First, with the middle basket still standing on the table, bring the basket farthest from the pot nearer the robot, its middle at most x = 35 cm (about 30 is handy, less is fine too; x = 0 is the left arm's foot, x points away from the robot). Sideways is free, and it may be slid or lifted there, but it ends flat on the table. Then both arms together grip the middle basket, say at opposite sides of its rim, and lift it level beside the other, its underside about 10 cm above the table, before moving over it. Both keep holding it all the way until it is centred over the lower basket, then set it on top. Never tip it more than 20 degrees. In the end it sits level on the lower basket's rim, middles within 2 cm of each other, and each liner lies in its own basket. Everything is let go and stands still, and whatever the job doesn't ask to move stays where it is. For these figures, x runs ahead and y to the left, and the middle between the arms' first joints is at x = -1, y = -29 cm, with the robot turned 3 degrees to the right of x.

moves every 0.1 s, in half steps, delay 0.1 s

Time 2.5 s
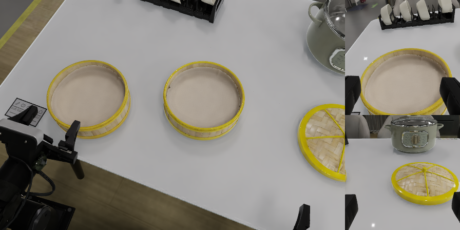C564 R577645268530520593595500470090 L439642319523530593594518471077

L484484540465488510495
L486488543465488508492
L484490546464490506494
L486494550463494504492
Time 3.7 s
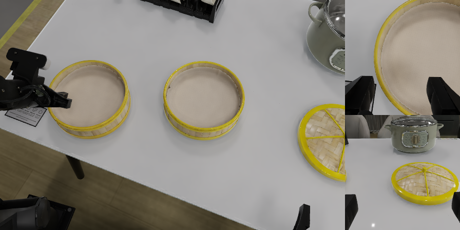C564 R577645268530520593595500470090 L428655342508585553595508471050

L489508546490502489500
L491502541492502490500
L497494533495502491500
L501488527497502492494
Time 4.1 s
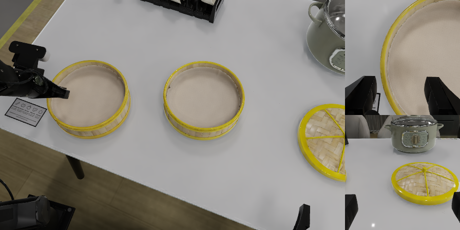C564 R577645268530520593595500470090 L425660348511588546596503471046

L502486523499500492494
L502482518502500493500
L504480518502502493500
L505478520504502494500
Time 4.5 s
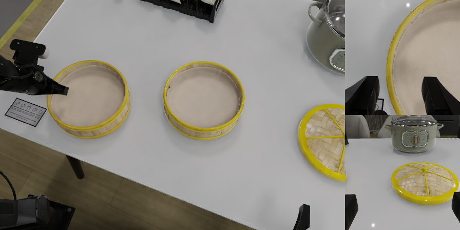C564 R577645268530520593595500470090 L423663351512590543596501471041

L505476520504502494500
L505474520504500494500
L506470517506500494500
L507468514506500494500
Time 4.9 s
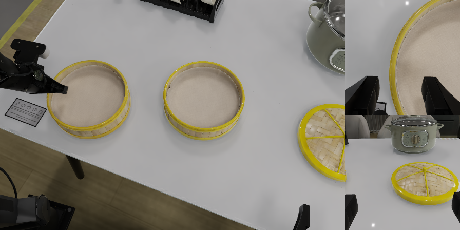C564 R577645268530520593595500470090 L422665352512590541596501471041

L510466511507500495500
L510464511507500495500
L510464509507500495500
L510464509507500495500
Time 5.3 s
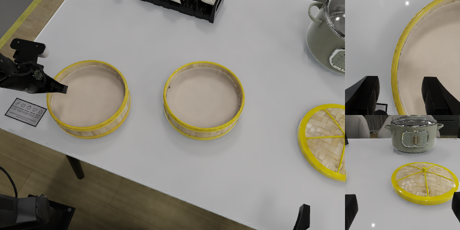C564 R577645268530520593595500470090 L422665353512590542596501471041

L512470504504500494500
L511478500
L506486498
L504492499
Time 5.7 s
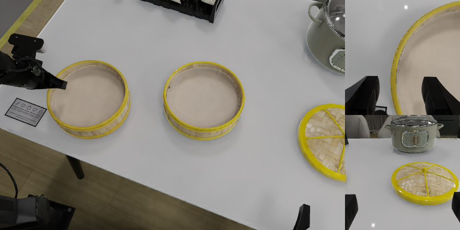C564 R577645268530520593595500470090 L423662354514589544596500471041

hold
hold
hold
hold
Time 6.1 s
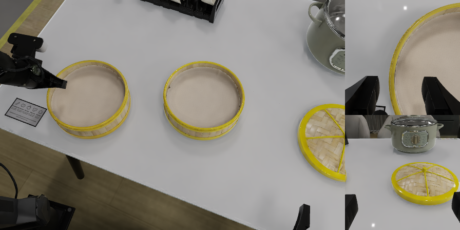C564 R577645268530520593595500470090 L423661354514589544596499471041

L494506506
L491514512
L489522512
L488532513
L487532511
L488532508
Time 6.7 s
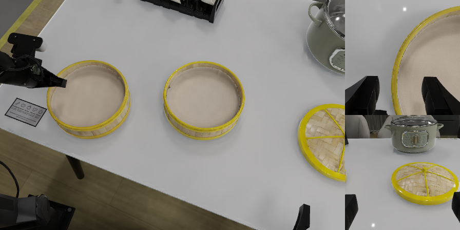C564 R577645268530520593595500470090 L422663356515588544596498471041

L491526505
L494528500
L495530498
L496532495
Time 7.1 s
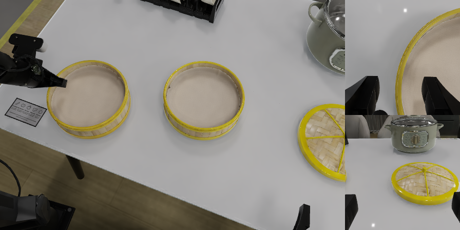C564 R577645268530520593595500470090 L422665357515588545596498471041

L496530495
L496524495
L497518497
L496516495
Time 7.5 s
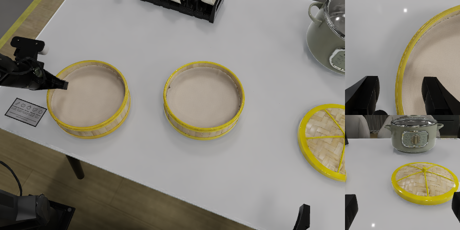C564 R577645268530520593595500470090 L422667357515588545596498471041

L496516495
L497514497
L497508499
hold
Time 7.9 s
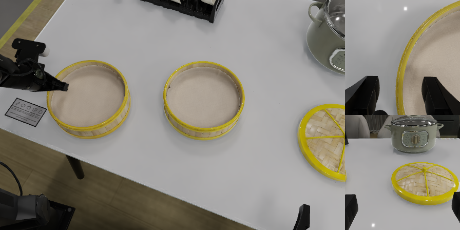C564 R577645268530520593595500470090 L421669357515588544596499471041

hold
hold
L499500498500500500460
L500500500500500500460
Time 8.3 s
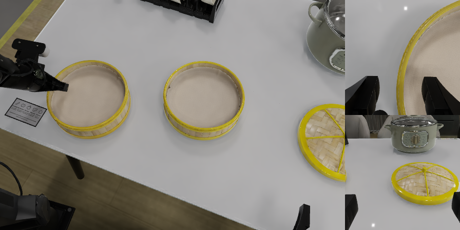C564 R577645268530520593595500470090 L421669357514589544596499471033

L500500500500500500475
L502500499500500500492
L500500500500500500492
L500500500500500500492
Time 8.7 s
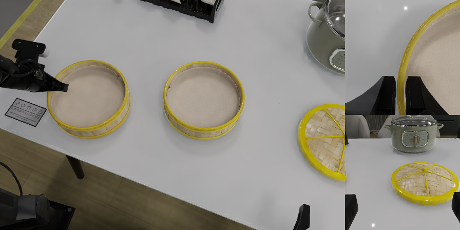C564 R577645268530520593595500470090 L421669357514589544596499471008

L514498486
L526498472
L542500451
L558500437
L554500443
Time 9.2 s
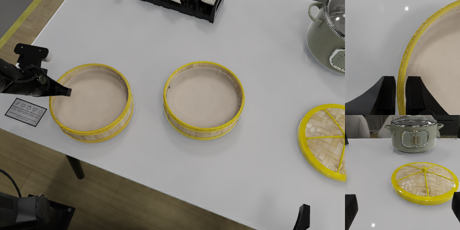C564 R577645268530520593595500470090 L424669352513588545596500472008

L551500446
L546500450
L543502453
L537500461
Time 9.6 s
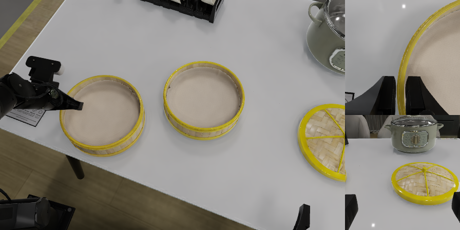C564 R577645268530520593595500470090 L432669343514589544596500471008

L529502468
L523502475
L519502481
L516502484
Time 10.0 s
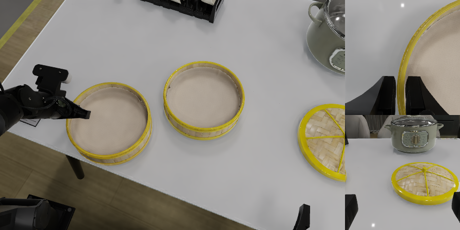C564 R577645268530520593595500470090 L437669338514589544596500471008

L514502485
L514504485
L514504486
L512504487
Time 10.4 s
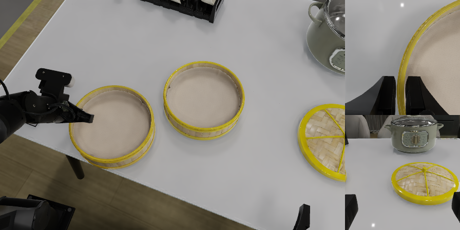C564 R577645268530520593595500470090 L439669336513589544596500471008

L507504491
L505504496
L501504497
L501504497
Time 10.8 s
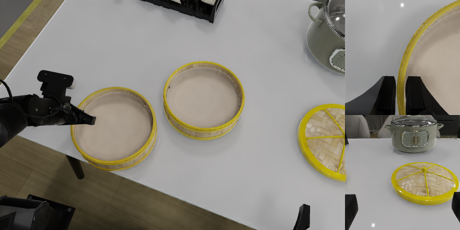C564 R577645268530520593595500470090 L440669335513589545596500472008

L501504497
L501504497
L502504499
hold
hold
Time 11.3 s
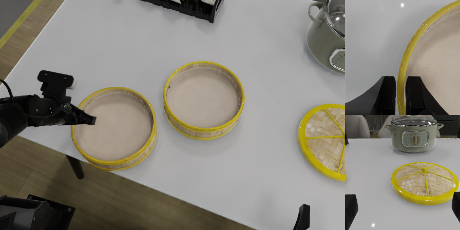C564 R577645268530520593595500470090 L440669335513588545596500472008

hold
hold
R498492505495498504500 L499502498500502500533
R493486509490496508500 L499502498500502500533
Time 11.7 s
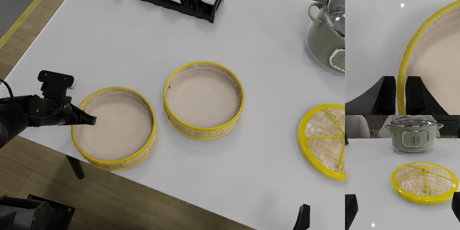C564 R577645268530520593595500470090 L440669335513589545596500472012

R489472523482492515495 L500500500500502500524
R485450535477490519495 L500496506502502499505
R483430555473488520492 L498476507
R484428569471490519494 L498458507504500499500
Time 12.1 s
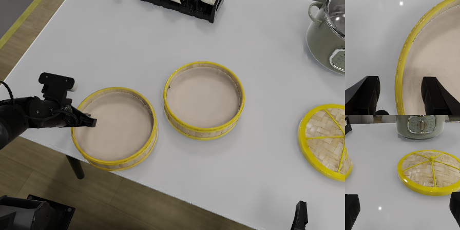C564 R575645271523535591596504473084 L440670334514589544596499471040

R490444555479494514500 L499462504
R488454562482496510494 L506450506
R487462572479498507494 L515440507506498500500
R487460583477498508500 L520432510506498498500
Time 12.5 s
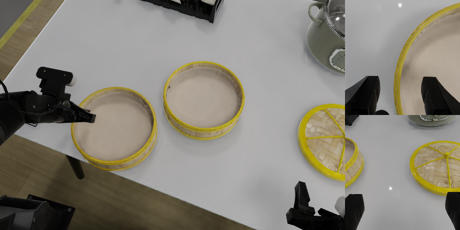C564 R572640279515551585597511477076 L441665335515588544596499471040

R487464589480502505494 L539448514506498500500
R485472590482500502494 L556464520506498498500
R482478593482502502500 L568474525508498497500
R490476567489500498500 L546484522
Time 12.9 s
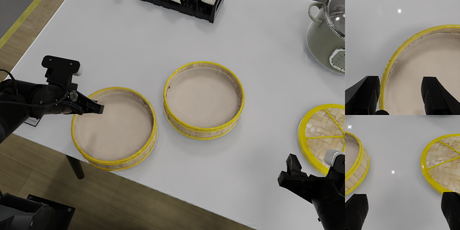C564 R569639292511563577596512476069 L449657337515587547596499471040

R487484566490502497494 L549486525506498500500
R483490572490500495494 L559486530508500499500
R479492584490502495500 L572486534510500499500
R489484563494502494500 L551486529510500499500
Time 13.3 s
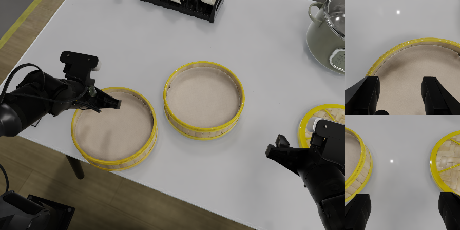C564 R565642303510571570596511475063 L458657340515587547596499472040

R487488560495502493494 L553484530510498499500
R483494565495502491494 L560482532512500498500
R478498576493504492500 L574480535512500498500
R487488558497504492500 L552482528510500499500
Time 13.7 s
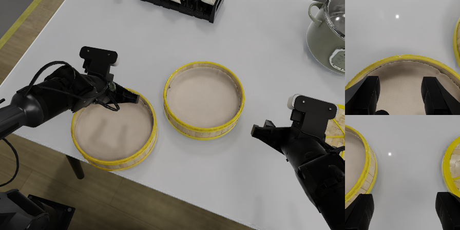C564 R561646313511576565596508474058 L468657343515585550596499473040

R488490555499504492494 L552480528512500498500
R485496558499504492494 L559480528512500498500
R478502569499504490500 L571478532512500498500
R487488553501504491500 L550478527511502500500
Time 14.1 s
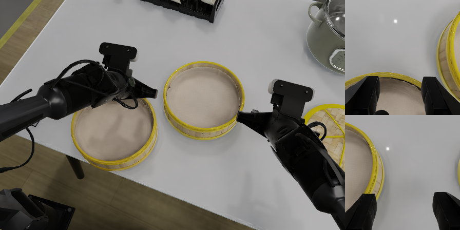C564 R556652323512579560596506473052 L478657347516584552596499473040

R488488551503504490494 L545486526511500500500
R490486548503504490494 L543492525511500500500
R490488550503504490500 L543494525511500500500
R495482544505504490500 L538488523511500500500
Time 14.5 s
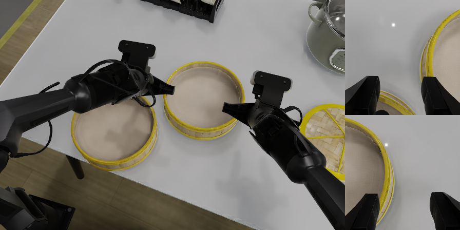C564 R551659330512581557596504473047 L487660351516583554596499473040

R499474539505504490500 L533482520513502500500
R503468533507504491494 L526482518512502498500
R508462529507504491494 L519482517512502498500
R509460525509504490500 L514480516510502499500
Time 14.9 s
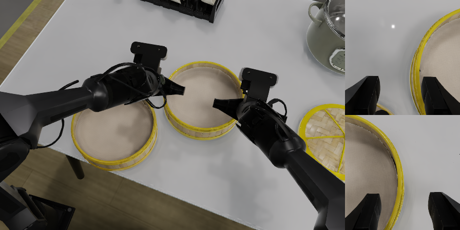C564 R547664335513582555596503473042 L492663352516582555596499473040

R509456525510504492500 L512478515511502500500
R510454522510504492500 L511478513513502500500
R509452525510504492500 L511478513513502500500
R509452525510504492500 L511476513512502498500
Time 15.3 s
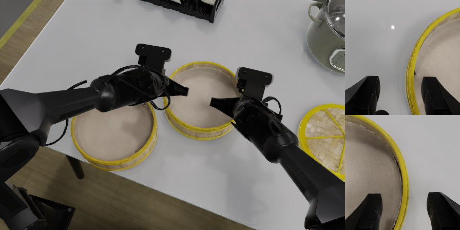C564 R546666337514583555596502473041 L494665353516582555596499473040

R512448521510504492500 L505474513510502499500
R514444516510504492500 L502468512510500499500
R517440513510502492500 L500466511511500500500
R517440511510502492500 L498464511511500500500
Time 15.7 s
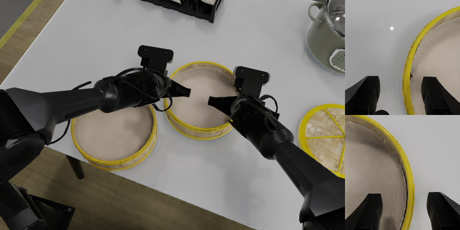C564 R545668338514583555596502473041 L496666353516581556596499473040

R517440511510504492500 L497464510509502501500
R517440511510504492500 L497466510509502501500
R515448507508502493500 L494470508509502501500
R510464505507502495500 L494474506507500502500
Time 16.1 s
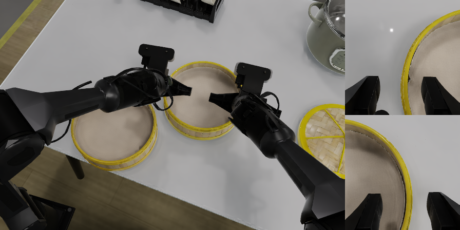C564 R546664339515581556596501472041 L496665354517580557596499473040

R507482502 L495482504
R504494501 L496490501
hold
hold
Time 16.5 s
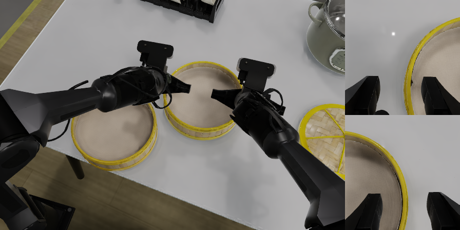C564 R547661340517580558596500472041 L495662355516579559596501473040

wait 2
R501508502 L506506500
R502516506 L510512499
R502526506 L510520499
R502534506 L508526499
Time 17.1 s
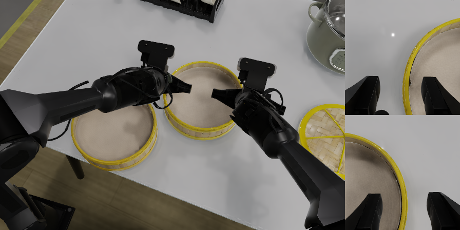C564 R548661340518579558596500471041 L496662355517578560596501472040

R501538504 L508530499
R501538504 L508530499
R503532501 L508528497
R502530499 L503528497
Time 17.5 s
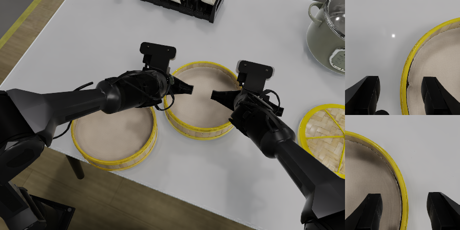C564 R548664341518579559596500471041 L497663355516578560596501473040

R501530497 L503530497
R501532497 L501532496
R501530497 L501530496
R501524497 L498526494
